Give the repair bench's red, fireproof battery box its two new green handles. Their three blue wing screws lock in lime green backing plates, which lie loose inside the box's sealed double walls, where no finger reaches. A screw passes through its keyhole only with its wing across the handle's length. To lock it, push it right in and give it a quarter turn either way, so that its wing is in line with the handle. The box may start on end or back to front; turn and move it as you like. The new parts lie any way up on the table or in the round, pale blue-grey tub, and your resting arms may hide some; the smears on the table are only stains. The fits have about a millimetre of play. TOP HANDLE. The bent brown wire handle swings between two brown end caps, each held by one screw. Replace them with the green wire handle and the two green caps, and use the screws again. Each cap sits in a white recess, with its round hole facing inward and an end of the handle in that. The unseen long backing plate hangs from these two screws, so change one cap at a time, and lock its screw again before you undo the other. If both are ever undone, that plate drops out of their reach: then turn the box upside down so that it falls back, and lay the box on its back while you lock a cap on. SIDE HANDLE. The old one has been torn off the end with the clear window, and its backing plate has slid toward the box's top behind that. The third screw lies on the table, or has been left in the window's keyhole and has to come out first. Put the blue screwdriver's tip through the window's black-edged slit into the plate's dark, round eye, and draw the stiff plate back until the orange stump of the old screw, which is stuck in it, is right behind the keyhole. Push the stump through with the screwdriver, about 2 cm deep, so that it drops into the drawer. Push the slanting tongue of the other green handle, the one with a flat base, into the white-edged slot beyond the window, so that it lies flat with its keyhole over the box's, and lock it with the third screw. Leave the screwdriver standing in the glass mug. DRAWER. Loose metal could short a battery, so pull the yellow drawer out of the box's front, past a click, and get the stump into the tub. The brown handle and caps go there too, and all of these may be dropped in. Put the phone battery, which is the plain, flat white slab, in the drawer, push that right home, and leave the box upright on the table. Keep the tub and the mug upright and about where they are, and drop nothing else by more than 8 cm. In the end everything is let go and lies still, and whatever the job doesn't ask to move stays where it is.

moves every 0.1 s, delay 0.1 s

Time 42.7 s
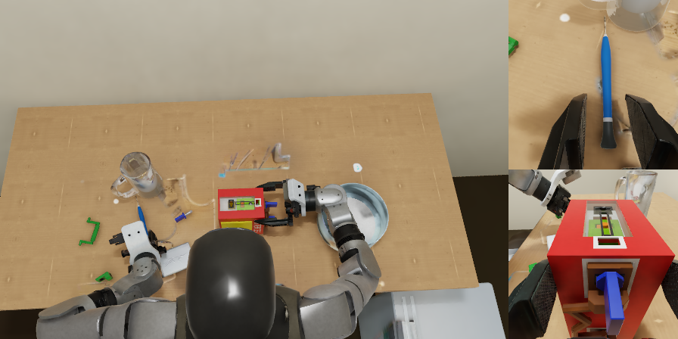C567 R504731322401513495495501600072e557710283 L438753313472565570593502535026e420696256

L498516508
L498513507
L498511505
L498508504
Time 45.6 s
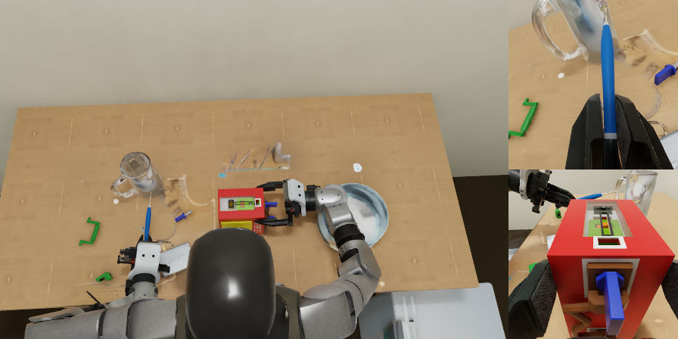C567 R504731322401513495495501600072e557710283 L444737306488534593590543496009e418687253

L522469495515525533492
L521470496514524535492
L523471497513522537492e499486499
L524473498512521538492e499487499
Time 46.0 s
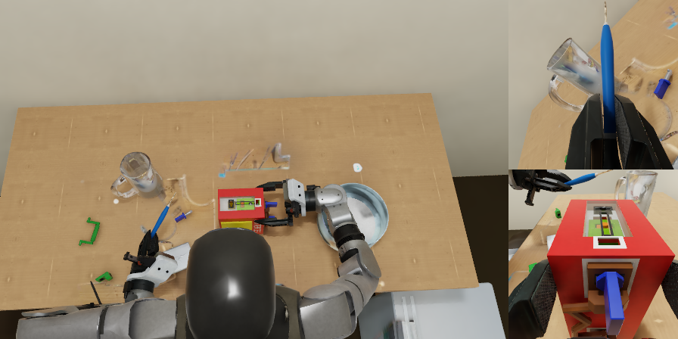C567 R504731322401513495495501600072e557710283 L450727306506518598561577482009e417682254

L525472502511520538492
L524472505513521539492
L516481502507512526492
L517483502505511526492e519529418
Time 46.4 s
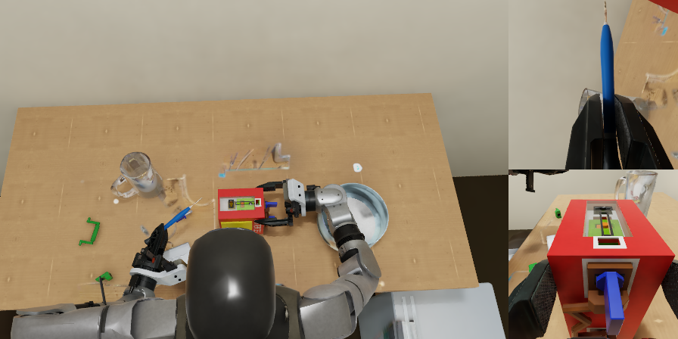C567 R504731322401513495495501600072e557710283 L456719307523514596517597482009e421683247

L523478505505513531492e544557388
L514459517516518549492
L513465516516523561492
L525487504504525556492
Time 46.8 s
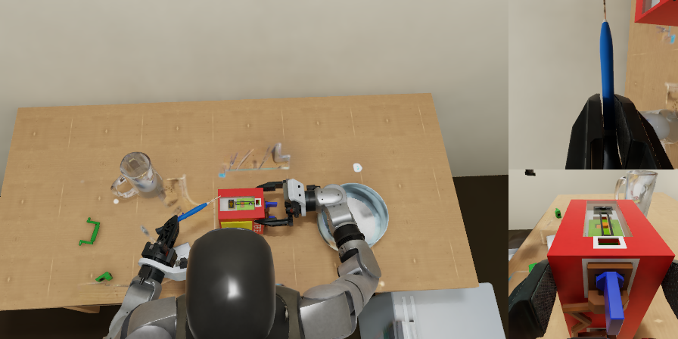C567 R504731322401513495495501600072e557710283 L464708312532514594486599491009e438704231

L530496498498526552492
L531496496498526549492
L530495498497525543492e466491583
L535492500498527537492
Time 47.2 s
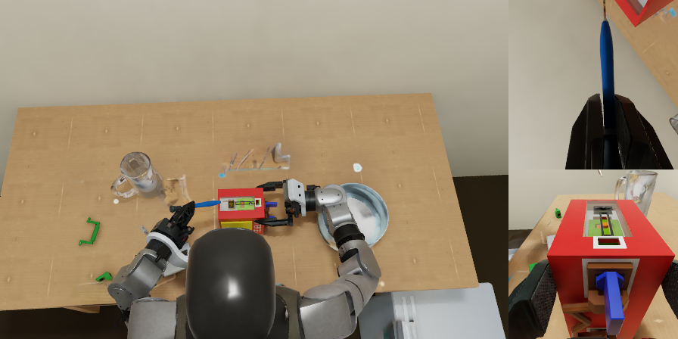C567 R504731322401513495495501600072e557710283 L474702316543537583431572504009e448720260

L537494502496528535492
L541494504495529530492
L539497505493529530492
L538499506493530530492
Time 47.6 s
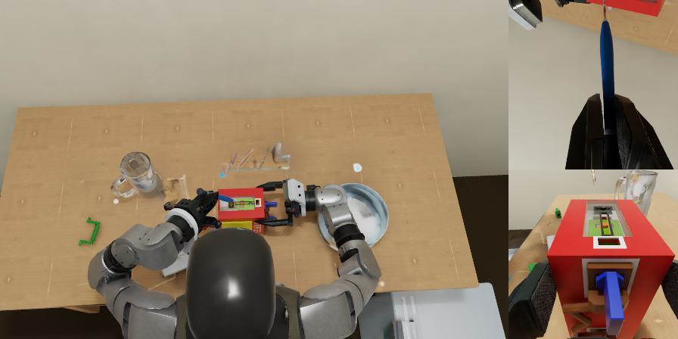C567 R504731322401513495495501600072e557710283 L487694320548555568413536533009e435700285

L535500507494531531492
L531501508495529531492e527440532
L529501508496528529492e532442524
L517511506495518520492
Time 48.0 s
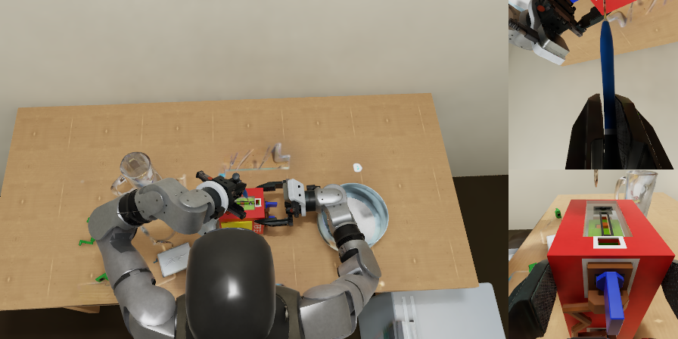C567 R504731322401513495495501600072e557710283 L500691324546573550423505563009e441682299

L508520502495509510492
L502517500497503503492
L502507501e496495498
L502500501e495490498
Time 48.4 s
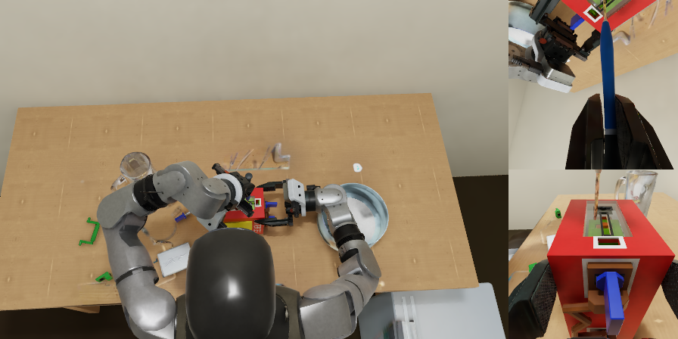C567 R504731322401513495495501600072e557710283 L502698324542580542428502569009e445677302

L502497501
L504497499
L503496499
L503496499
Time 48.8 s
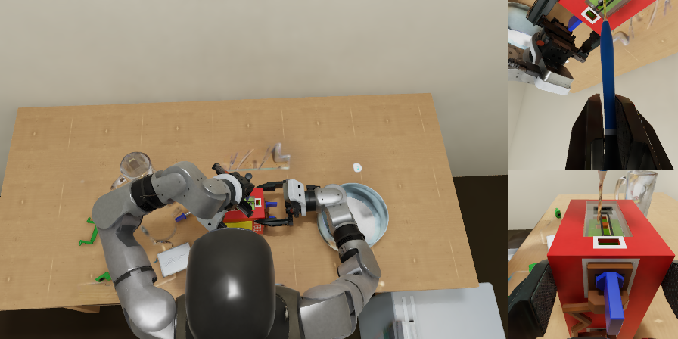C567 R504731322401513495495501600072e557710283 L501698325542580543428501569009e444675301

L503496499
L502496500
L501497500
L501498500
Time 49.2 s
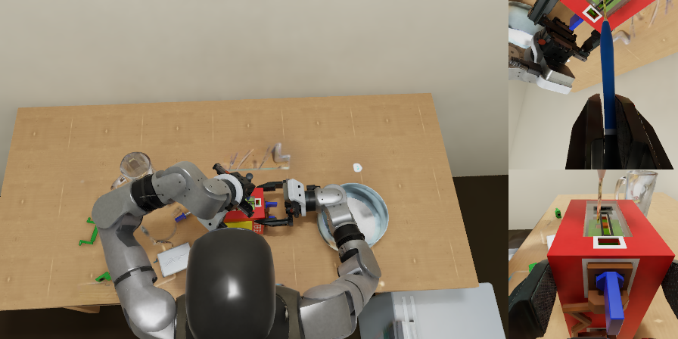C567 R504731322401513495495501600072e557710283 L502698325542580543428501570009e444675301

L501498500
hold
hold
hold
hold
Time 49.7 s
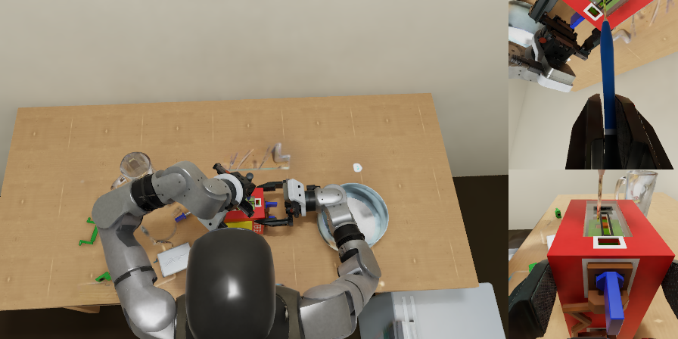C567 R504731322401513495495501600072e557710283 L502697325543580543428501570009e444675301

L502500501
L503500502
L504501504
L503501505
L501501504e499492499
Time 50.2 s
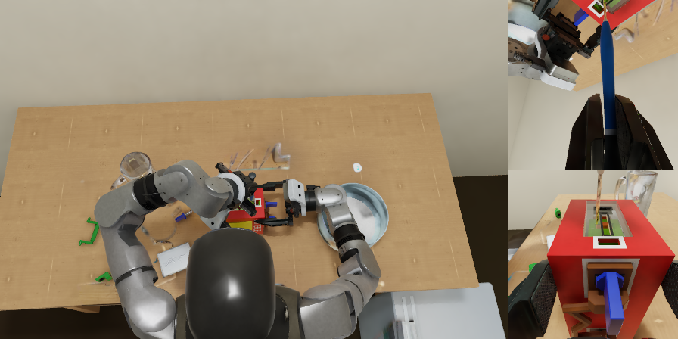C567 R504731322401513495495501600072e557710283 L504697325544580542428503570009e445675302

L499502502e497492499
L498503502
L499503500
L499502501
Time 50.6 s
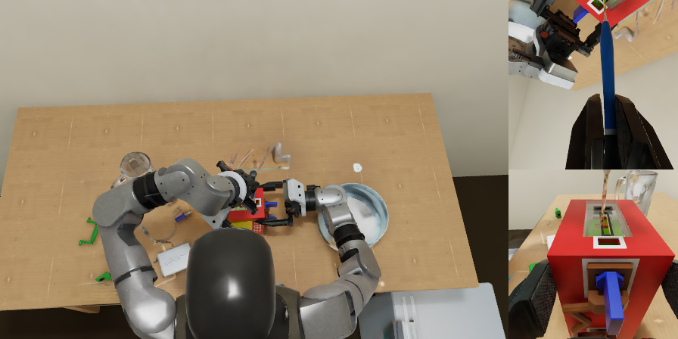C567 R504731322401513495495501600072e557710283 L504697326544580542428503570009e445673302

L499502501
hold
hold
hold
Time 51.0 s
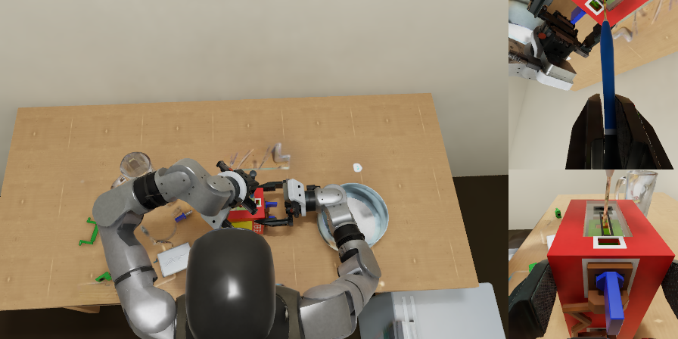C567 R504731322401513495495501600072e557710283 L504697326543580543428501569009e445673302

hold
L500501501
L500502501
L500504501
L500505500
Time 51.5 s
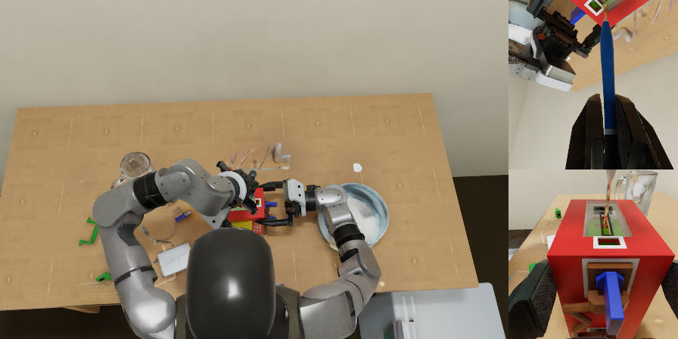C567 R504731322401513495495501600072e557710283 L503698326543580543428502569009e445674302

L500503500
L501503500
L501504500
L501505500
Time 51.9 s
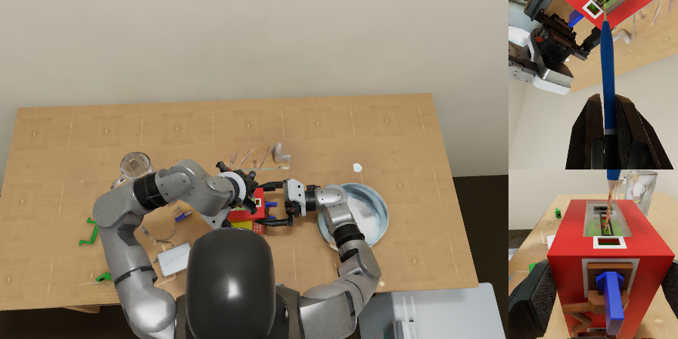C567 R504731322401513495495501600072e557710283 L503700327542580543428502569009e445675302

L500504500
L500502499
L499501499
L498500499
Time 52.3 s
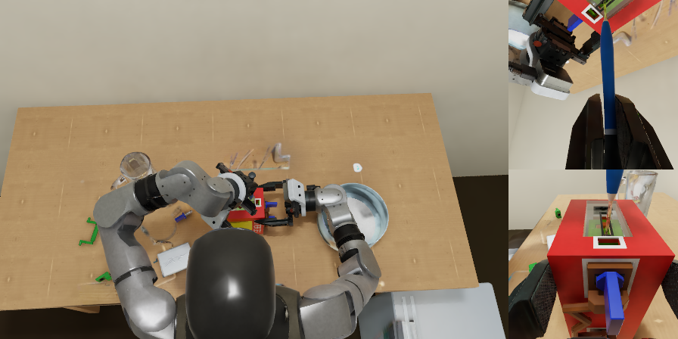C567 R504731322401513495495501600072e557710283 L503701326543580542428502569009e444676301

L496500500
L495500500
L495500500
L495500500
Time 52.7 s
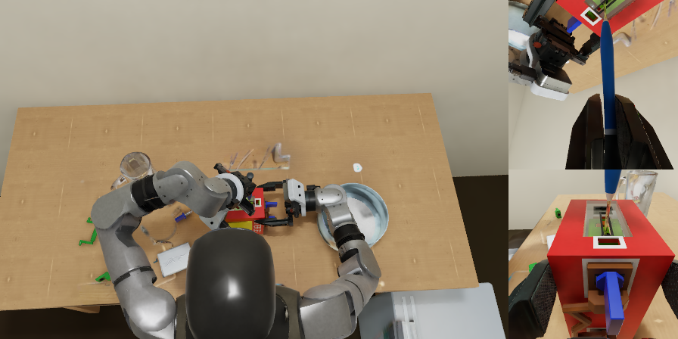C567 R504731322401513495495501600072e557710283 L502701326543580542428503569009e443676301

L494500500
L494500500
L494500500
L494500500
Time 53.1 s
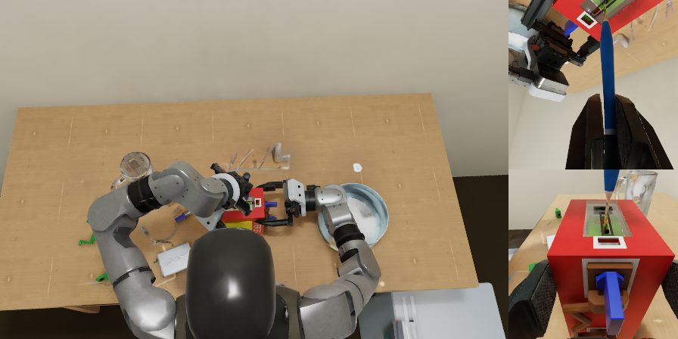C567 R504731322401513495495501600072e557710283 L500701326543580542428503569009e442676300

L495500500
L495500500
L494500500
L494500500
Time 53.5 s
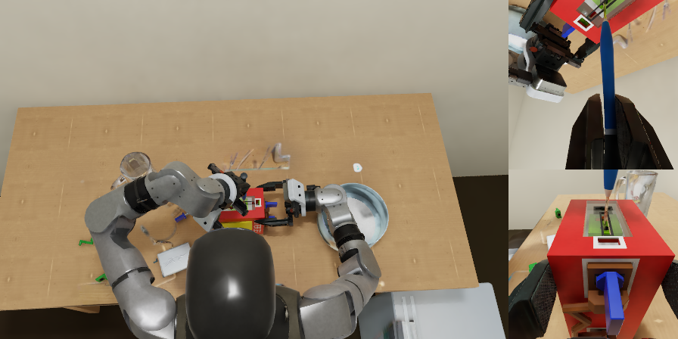C567 R504731322401513495495501600072e557710283 L499701326543580542428503569009e441676299

L494500500
L494500500
L494500500
L496500500
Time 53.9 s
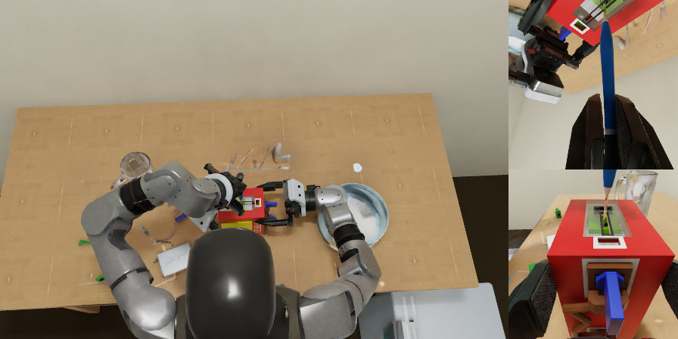C567 R504731322401513495495501600072e557710283 L497701326543580542428503569009e439676299

L498500500
hold
hold
hold
hold
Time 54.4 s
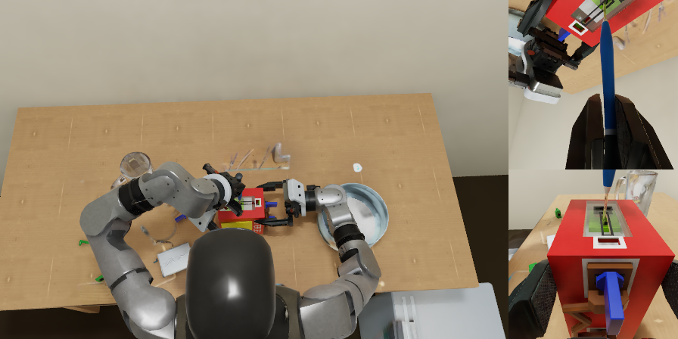C567 R504731322401513495495501600072e557710283 L497701326543580542428502570009e439676299

L500498500
L501496500
L502492500
L502489499
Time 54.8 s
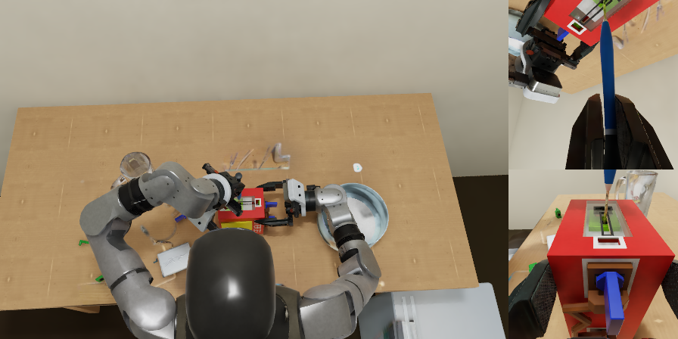C567 R504731322401513495495501600072e557710283 L497700326543580543428501570009e439675299

L499489500
L497487500
L492492501
L490496499
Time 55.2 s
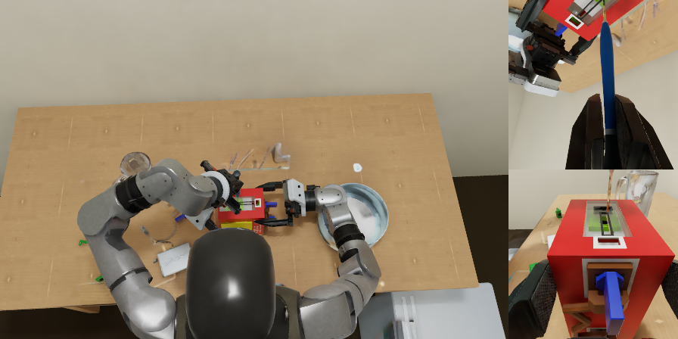C567 R504731322401513494495501600072e557710283 L494697327541580544428499569009e438674298

L492500498
L496503497
L500502498
hold
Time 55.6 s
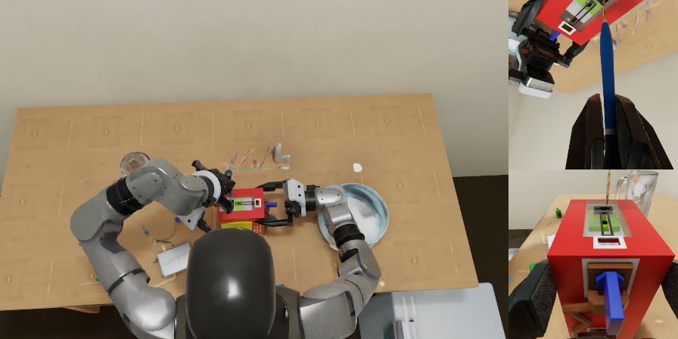C567 R504731322401513494495501600072e557710283 L492698326542580543428501569009e436674297

L502499499
L502499499
L502499499
L502499499
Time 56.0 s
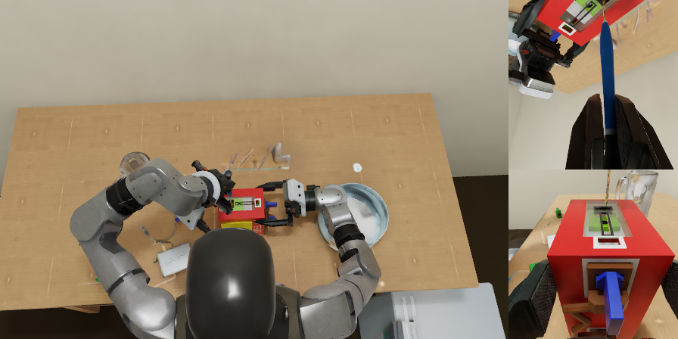C567 R504731322401513494495501600072e557710283 L492698326542580543428501569009e436674296

hold
hold
hold
hold
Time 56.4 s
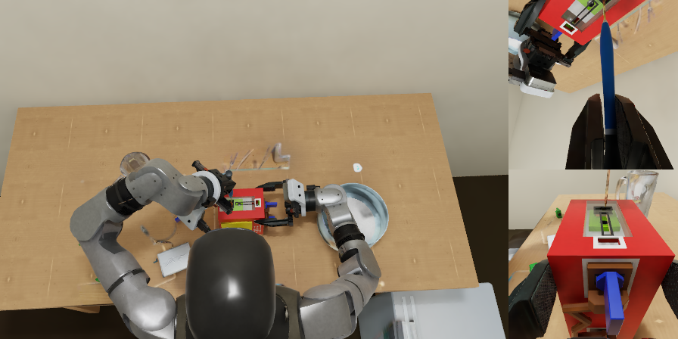C567 R504731322401513494495501600072e557710283 L492698326543580542428502569009e436674296

L500502500
L500503499
L500505499
L500505499
L499506499
L500505499
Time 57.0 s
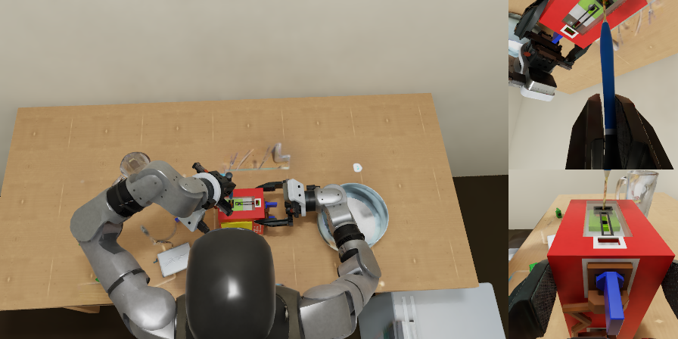C567 R504731322401513494495501600072e557710283 L492699326543580542428502569009e436675296

L500505499
L499505499
L500506499
L500505499
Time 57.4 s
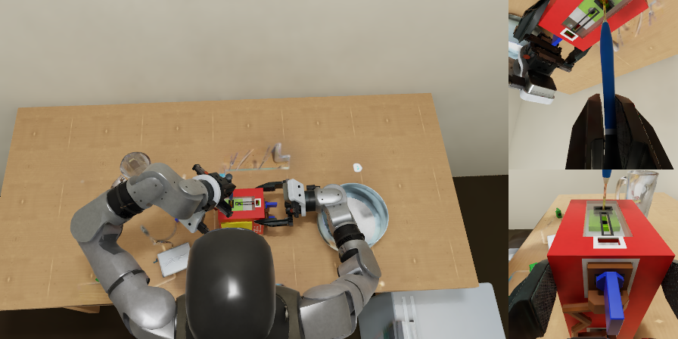C567 R504731322401513494495501600072e557710283 L492701325543580542428502569009e435677296

L500504500
L500505499
L500505499
L500505499
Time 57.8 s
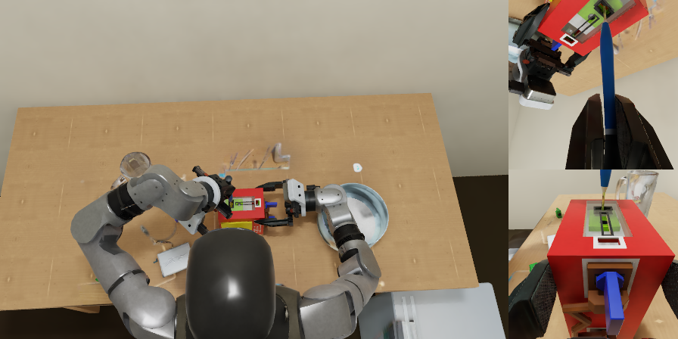C567 R504731322401513494495501600072e557710283 L492703325543580542428502569009e435678296

L500505499
L500504499
L501502500
hold
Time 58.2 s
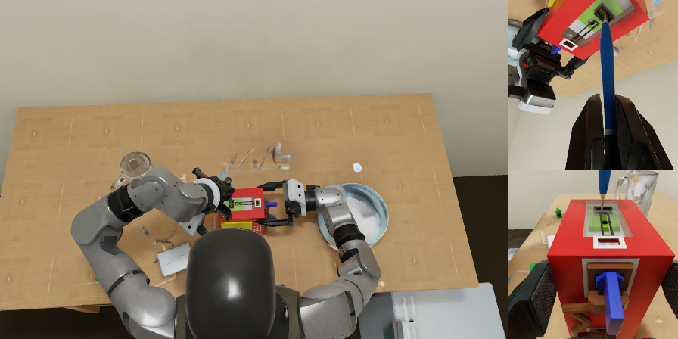C567 R504731322401513494495501600072e557710283 L492704325543580543428502569009e435679296

hold
hold
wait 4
L500494500
L500488500
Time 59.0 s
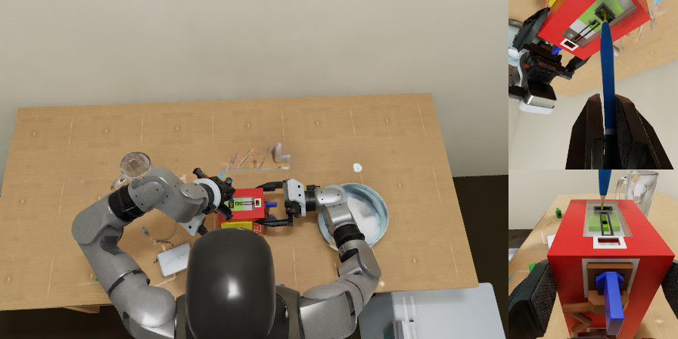C567 R504731322401513494495501600072e557710283 L492704325543579543428501570009e435678296

L499484499
L498485499
L496483500498499501492
L493482501498497501492
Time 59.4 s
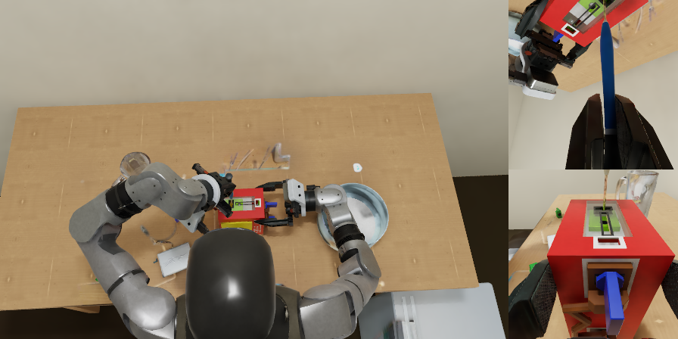C567 R504731322401513494494501600072e557710283 L492697325543579544428501570009e435674295

L479489508497492501492
L468497513495487501492
L452501521494481502492
L444501525493478503492
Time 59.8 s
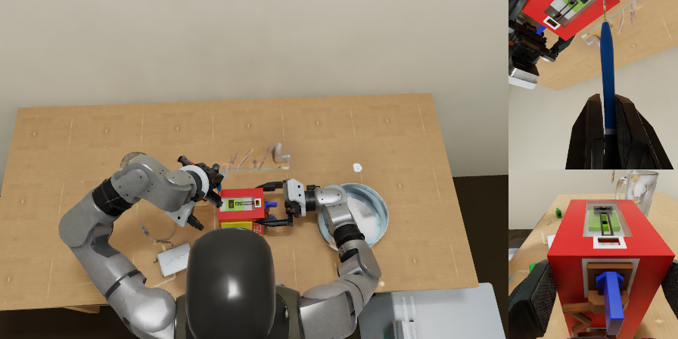C567 R504731322401513494494501600072e557710283 L482694330536581547419502559009e432670293

L437502529493475503492
L436502529493475503492
L435501529494475503492
L435501529494475504492
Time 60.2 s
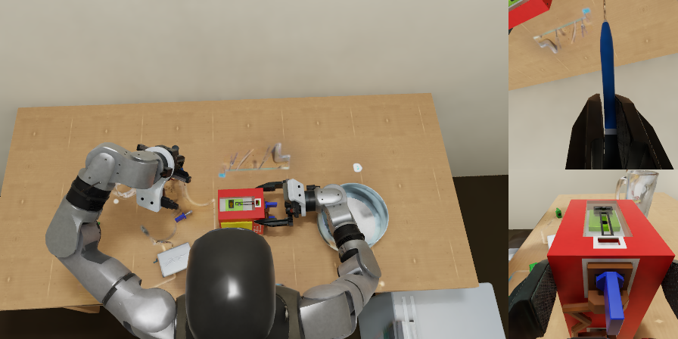C567 R504731322401513494494501600072e557710283 L459694339519585548405503531009e430668290

L441502525494477503492
L448502522494480503492
L456501517496483502492
L457503513496484505492
